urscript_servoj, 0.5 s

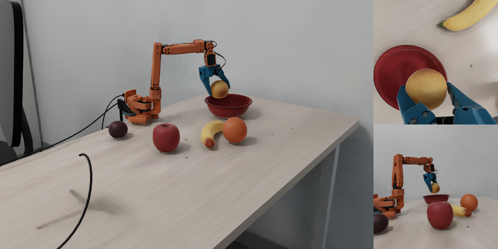R joints -47 6 -9 88 17, 160 167 98, 7 3 -100, -47 -88 -6, 59. Camera 876 -862 443, -59 73 -35, 78 63 0
servoj([-0.8187, 0.1071, -0.1486, 1.5367, 0.3043])
rq_move(119)

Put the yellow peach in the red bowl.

servoj([-0.9019, 0.3251, -0.4236, 1.5546, 0.1956])
rq_move(212)
